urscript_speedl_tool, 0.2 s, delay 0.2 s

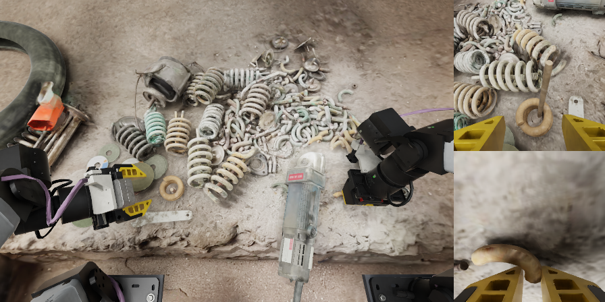R 295 562 154, -10 99 -10, 99 10 -3, 13. L -160 458 146, 79 50 37, 26 27 -93, 44. Camera 582, 0 89 45, 100 0 0

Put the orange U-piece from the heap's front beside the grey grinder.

speedl(in_tool([0.000, 0.002, 0.007, -0.02, 0.03, 0.00]), a=5) # right
rq_move(183) # right
speedl(in_tool([0.000, 0.000, 0.000, 0.00, 0.00, 0.00]), a=5) # left
rq_move(134) # left
